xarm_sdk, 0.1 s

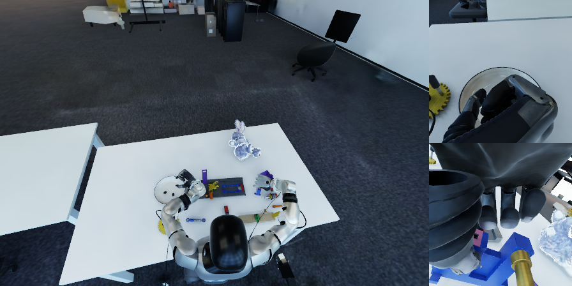R 349 -240 90, 24 -10 -97, -33 -95 2, 20, tips 7 -80 134, 6 -112 132, 13 -77 86, 27 -80 86, 39 -82 70. L 378 225 117, -10 91 -41, 99 10 -2, 41, tips 6 66 136, 2 120 134, 10 78 85, 25 81 82, 38 84 71. Camera -129 50 1011, 66 -4 -75, -4 -100 2
right.set_servo_cartesian([348.9, -240.2, 89.7, 179.1, -14.8, -18.8])
right.set_gripper_position(193)
right.move_thumb(6.8, -80.2, 133.6)
right.move_index(6.3, -112.3, 131.9)
right.move_middle(12.9, -76.6, 86.4)
right.move_ring(27.5, -79.5, 86.2)
right.move_little(39.4, -82.3, 70.1)
left.set_servo_cartesian([377.6, 224.7, 117.0, -177.0, -65.5, 93.0])
left.set_gripper_position(424)
left.move_thumb(6.2, 66.4, 136.3)
left.move_index(2.3, 120.4, 134.4)
left.move_middle(10.3, 78.0, 85.5)
left.move_ring(24.6, 80.7, 81.6)
left.move_little(38.2, 84.0, 70.8)

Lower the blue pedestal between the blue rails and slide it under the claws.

right.set_servo_cartesian([364.6, -214.3, 100.4, 180.6, -19.1, -17.4])
right.set_gripper_position(0)
right.move_index(6.3, -112.2, 131.9)
right.move_ring(27.5, -79.5, 86.3)
left.set_servo_cartesian([377.6, 224.6, 117.0, -176.8, -65.5, 92.8])
left.set_gripper_position(469)
left.move_thumb(6.2, 66.5, 136.2)
left.move_index(2.3, 120.3, 134.4)
left.move_middle(10.2, 78.0, 85.4)
